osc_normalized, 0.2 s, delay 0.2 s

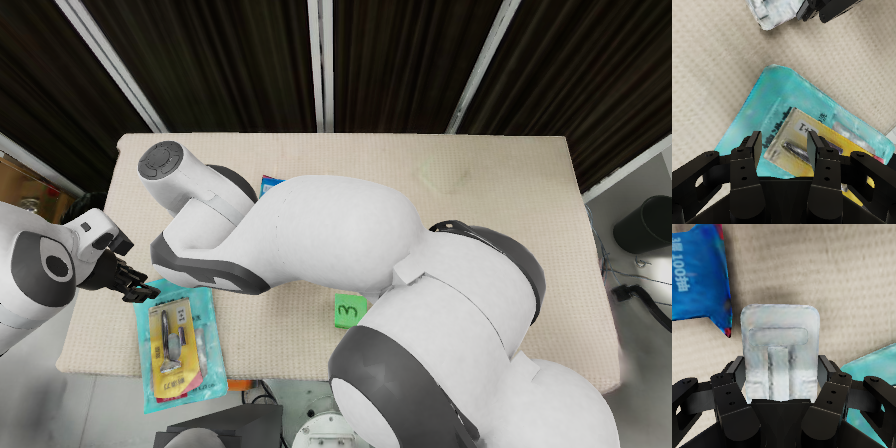R 451 243 75, -1 1 -100, -99 15 1, 62. L 329 367 125, -2 -27 -96, -61 -76 22, 42. Camera 180 -25 873, 37 2 -93, 5 -100 -1

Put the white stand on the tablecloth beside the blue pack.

[0.153, 0.088, -0.024, 0.000, 0.000, 0.000, 0.49, 0.000, 0.000, 0.000, 0.000, 0.000, 0.000, 0.02]
